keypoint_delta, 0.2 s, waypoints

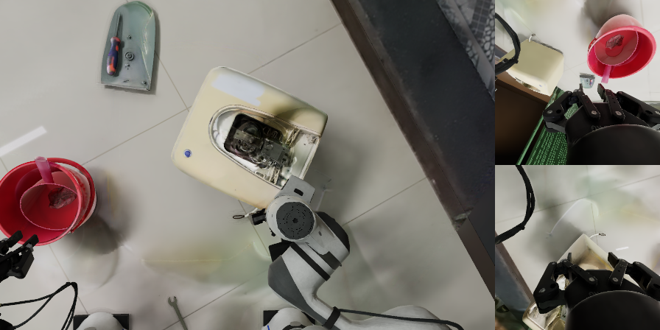R 150 1062 -84, 4 100 -2, -96 3 -28, 87. L -438 937 -136, 35 76 55, -94 29 19, 40. Camera 1336, 7 100 3, 100 -7 0

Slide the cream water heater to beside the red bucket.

R501500497488502505498498505 L500500499497500503506496501
